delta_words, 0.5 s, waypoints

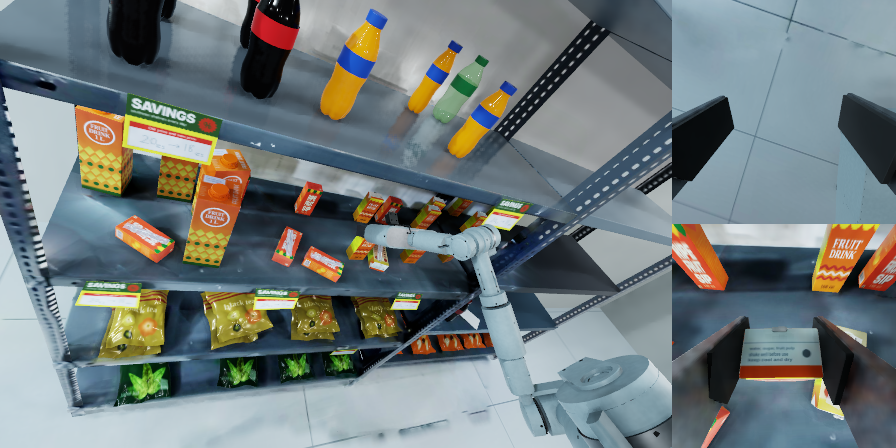R 348 519 619, -21 71 68, 95 0 30, 48. L -355 974 -267, -16 97 18, 82 3 57, 88. Base. Head -42 52. Camera 614, 30 62 72, 90 -43 0

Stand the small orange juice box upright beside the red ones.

R down 3 tipaway 0 open 17 L tipaway 0 close 1 B500500500
